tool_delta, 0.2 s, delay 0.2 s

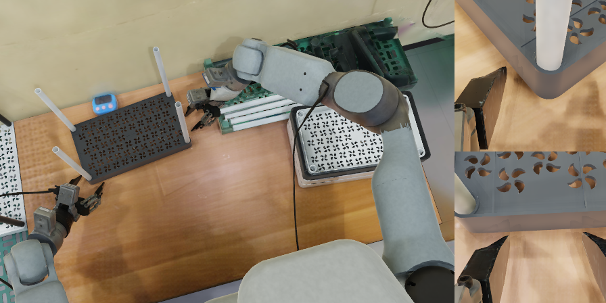R -105 1183 471, -56 79 -23, -38 0 93, 49. L -374 1188 298, 22 59 78, 96 0 -28, 66. Camera 1208, 0 95 31, 100 0 0

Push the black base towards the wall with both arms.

R499500456500500500499 L499501455500500500503
